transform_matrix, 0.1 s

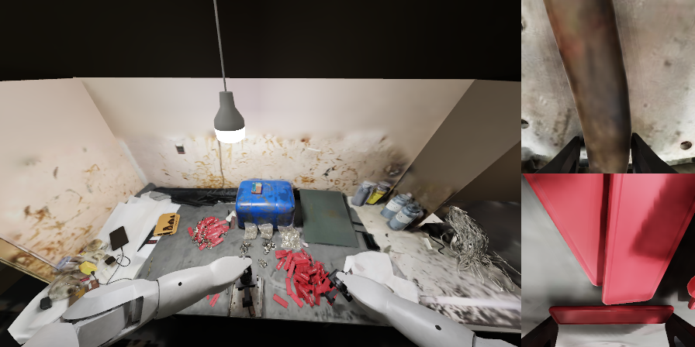R 434 -371 13, 20 -35 -91, 87 50 0, 74. L 429 128 36, -2 -1 -100, -15 99 0, 36. Base. Camera 153 61 940, 81 0 -58, 0 -100 0
right matrix: -0.457 0.866 0.203 0.434 0.792 0.500 -0.350 -0.371 -0.405 0.000 -0.914 0.013; gripper: 0.074
left matrix: -0.988 -0.154 -0.024 0.429 -0.154 0.988 -0.005 0.128 0.025 -0.001 -1.000 0.036; gripper: 0.036
base: 0.000 0.000 0.000

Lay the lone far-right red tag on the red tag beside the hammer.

right matrix: -0.457 0.866 0.203 0.434 0.792 0.500 -0.350 -0.371 -0.405 0.001 -0.914 0.016; gripper: 0.068
left matrix: -0.989 -0.147 -0.027 0.426 -0.147 0.989 -0.002 0.126 0.027 0.002 -1.000 0.039
